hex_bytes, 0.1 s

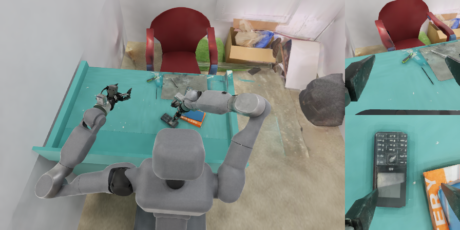R 47 1158 673, -28 94 18, 53 0 85, 82. L -262 917 736, 32 28 91, 94 2 -33, 88. Camera 1212, 2 86 51, 100 -2 0

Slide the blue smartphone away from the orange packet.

7588B97D38417FB7830E4800800800800800800000
